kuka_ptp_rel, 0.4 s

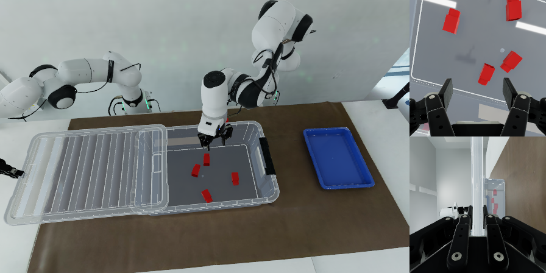R joints -51 61 -14 -53 84 52 -30, 550 -768 183, 34 94 -1, -1 0 -100, 18. L joints -19 11 -27 -98 13 112 -63, 503 25 206, 13 4 -99, 27 -96 0, 67. Camera 978 -64 1036, -53 5 -84, 9 100 0

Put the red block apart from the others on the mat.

R: GRIP(0.5)
L: PTP_REL {A1 -4.08, A2 14.99, A3 2.26, A4 12.57, A5 6.43, A6 1.41, A7 -4.10}
L: GRIP(67.5)
